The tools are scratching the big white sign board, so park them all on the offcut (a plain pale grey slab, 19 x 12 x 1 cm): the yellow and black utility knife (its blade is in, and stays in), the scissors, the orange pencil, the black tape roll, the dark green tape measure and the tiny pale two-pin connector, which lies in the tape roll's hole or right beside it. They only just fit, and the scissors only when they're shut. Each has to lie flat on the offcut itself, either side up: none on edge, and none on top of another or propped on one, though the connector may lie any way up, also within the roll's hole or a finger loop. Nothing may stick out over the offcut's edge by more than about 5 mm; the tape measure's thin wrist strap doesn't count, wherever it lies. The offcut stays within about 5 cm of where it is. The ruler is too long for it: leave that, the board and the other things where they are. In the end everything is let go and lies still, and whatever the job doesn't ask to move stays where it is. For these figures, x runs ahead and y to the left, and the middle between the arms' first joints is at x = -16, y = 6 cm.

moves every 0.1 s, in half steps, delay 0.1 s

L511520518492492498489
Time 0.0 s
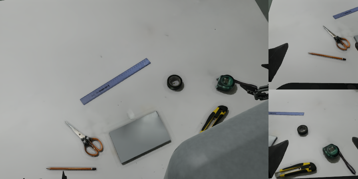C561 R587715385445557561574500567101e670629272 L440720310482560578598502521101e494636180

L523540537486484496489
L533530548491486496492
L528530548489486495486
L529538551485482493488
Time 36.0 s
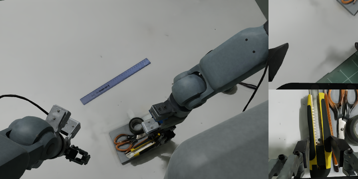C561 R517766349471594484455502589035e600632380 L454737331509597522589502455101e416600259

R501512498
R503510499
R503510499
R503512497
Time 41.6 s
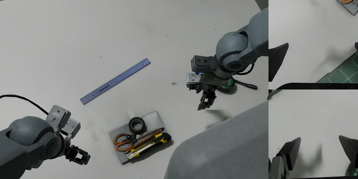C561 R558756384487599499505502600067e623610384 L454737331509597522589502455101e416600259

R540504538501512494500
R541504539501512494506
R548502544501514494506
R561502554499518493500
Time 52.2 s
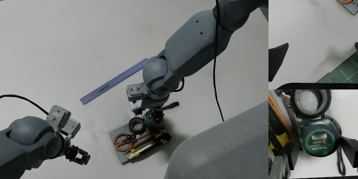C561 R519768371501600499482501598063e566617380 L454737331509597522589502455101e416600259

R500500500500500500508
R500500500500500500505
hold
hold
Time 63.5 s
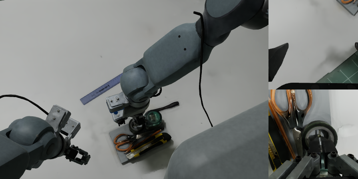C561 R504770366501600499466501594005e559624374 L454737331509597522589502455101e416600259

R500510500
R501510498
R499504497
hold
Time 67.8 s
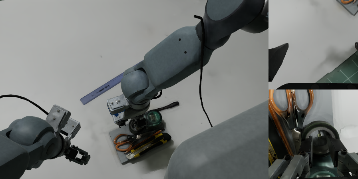C561 R504772365501600500466501594025e559626373 L454737331509597522589502455101e416600259

R500500500498500499491
R499500502500500500493
hold
hold
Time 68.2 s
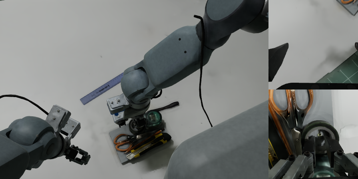C561 R505772365502600499466501594017e559626373 L454737331509597522589502455101e416600259

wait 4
R502498501
R502496501
R502492501
R502490501
R501484503
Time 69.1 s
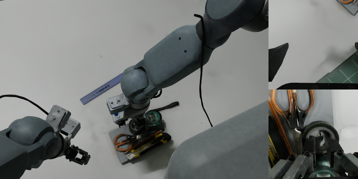C561 R504771365501600499466501594017e560625374 L454737331509597522589502455101e416600259

R501480503
R501476503
R501474503
R485472480497500507494
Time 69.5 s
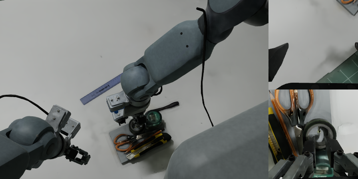C561 R505767365502600499466501594017e561623376 L454737331509597522589502455101e416600259

R470470460495500515494
R461482442492500518492
R462492443492500518494
R472500452493500515500
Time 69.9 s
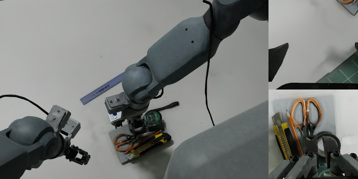C561 R498763358491600496465501594008e563621378 L454737331509597522589502455101e416600259

R480502462495500511500
R484500473497500507500
R487504481497500507496
R490508484497500507500
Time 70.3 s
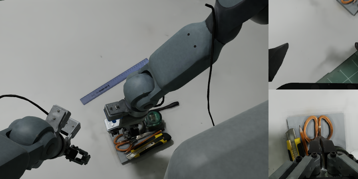C561 R494763351484598493464501593002e565623377 L454737331509597522589502455101e416600259

R492512488497502505500
R493510492497502505500
R492508494
R494508493498500504500
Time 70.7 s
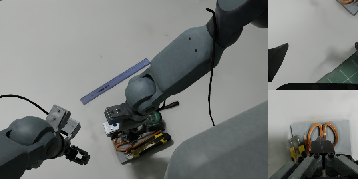C561 R492765348480598491464502593000e565626376 L454737331509597522589502455101e416600259

R493508492499500506500
R495506491e514516498
R502504496
hold
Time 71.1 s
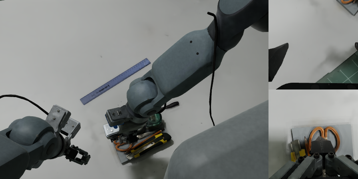C561 R491766347477597490464501593000e566628376 L454737331509597522589502455101e416600259

hold
hold
hold
hold
hold
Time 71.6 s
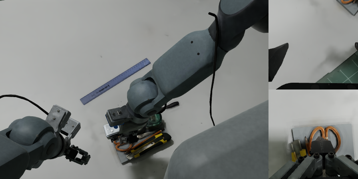C561 R491766347477597490464501593000e567628376 L454737331509597522589502455101e416600259

hold
R499512502
R499522502
R498520499
R499516497
R496516498
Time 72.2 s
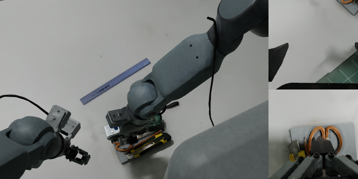C561 R491769347477597490465501594000e567631375 L454737331509597522589502455101e416600259

R497516497e507520490
R496512498e509522491
R496512498
R495508502
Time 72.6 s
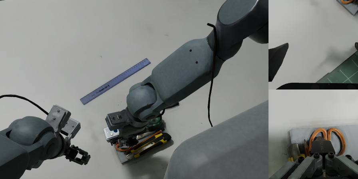C561 R491771346477597490464501593000e567633373 L454737331509597522589502455101e416600259

R492502498
R489498495
R489500495
R493500497
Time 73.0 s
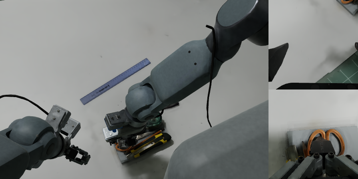C561 R490772347477597490464501593000e567634372 L454737331509597522589502455101e416600259

R495500496
hold
hold
hold
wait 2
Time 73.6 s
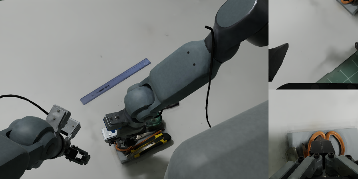C561 R489772347477597490464501593000e566635372 L454737331509597522589502455101e416600259

hold
hold
R498500499
R496500500
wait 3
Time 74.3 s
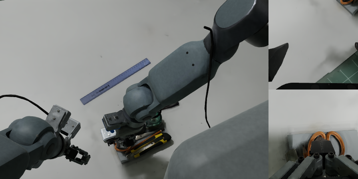C561 R488772346477597490464501593000e566635372 L454737331509597522589502455101e416600259

hold
R504498502
R505498503
R507494503
R506488507
R504482506
R501478507
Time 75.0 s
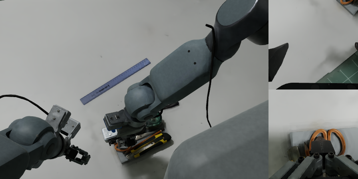C561 R489771346478597490464502593000e567634373 L454737331509597522589502455101e416600259

R512466499e528486520
R519454491e537480526
R539468472
R551486457
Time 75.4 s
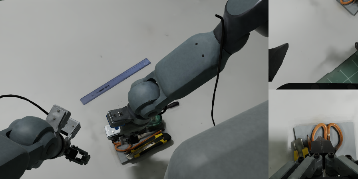C561 R493765346477597491465501594000e572631376 L454737331509597522589502455101e416600259

R554498459
R551504462
R545508470
R542512471
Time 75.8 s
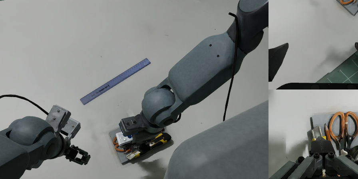C561 R502764339477597490465501594000e578631378 L454737331509597522589502455101e416600259

R530508478e501494503
R516514490e488494501
R504518500
R500520504
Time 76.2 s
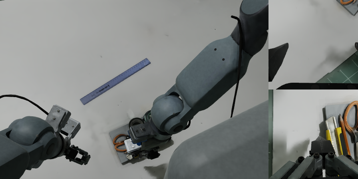C561 R507766335477597490464502593000e579632378 L454737331509597522589502455101e416600259

R504518502
R504516502
R502512501
R499512502
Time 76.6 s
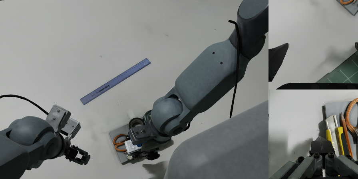C561 R507769335477597490465501593000e578633377 L454737331509597522589502455101e416600259

R498514504
R500510504
R501506503
hold
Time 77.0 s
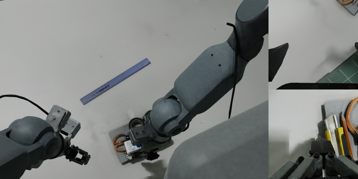C561 R507771336477597490465501594000e578634376 L454737331509597522589502455101e416600259

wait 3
R498500504
R497500507
R496500509
R495498511
R497498507
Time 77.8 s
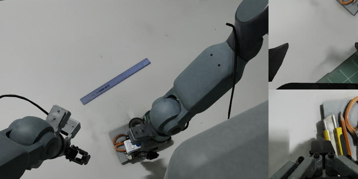C561 R506772336477597490464501593000e577634376 L454737331509597522589502455101e416600259

R497498505
R498500504
R498500504
hold
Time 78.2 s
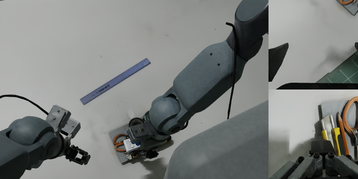C561 R506772337477597490464501593000e577634376 L454737331509597522589502455101e416600259

hold
hold
hold
R499500502
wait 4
R502498496
R503496493
R503492495
R503490499
R503486503
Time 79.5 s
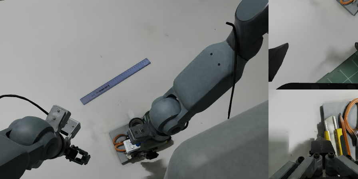C561 R506771336477597490464501593000e577633377 L454737331509597522589502455101e416600259

R501482503
R500476500
R500470500
R508444506498506499514
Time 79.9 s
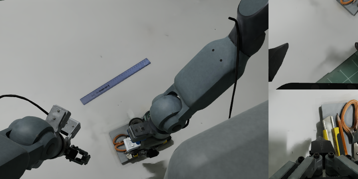C561 R506768337477597490464501593000e578632378 L454737331509597522589502455101e416600259

R514420513500512500507
R527430528499514502517
R542452528497512501512e540444527
R552468540500512500510e535442525
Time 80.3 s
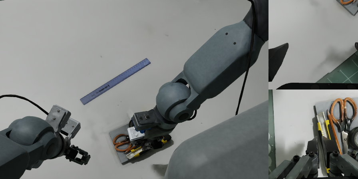C561 R510755340477597491472502596012e587624383 L454737331509597522589502455101e416600259

R552472544502512501518
R560478543500514500515
R560480543500514500511e547456513
R557478544500512500517e543454511
